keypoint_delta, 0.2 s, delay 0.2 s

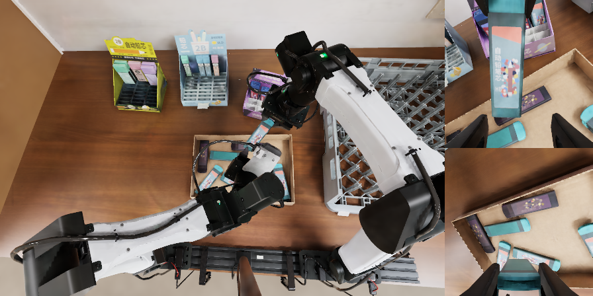R 84 558 300, -31 94 10, 84 33 -43, 30. L 39 595 217, 23 49 84, 86 31 -41, 44. Camera 750, -7 93 37, 100 7 0

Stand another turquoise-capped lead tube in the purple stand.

R449486505567506551554489563 L516502510462522500455547467
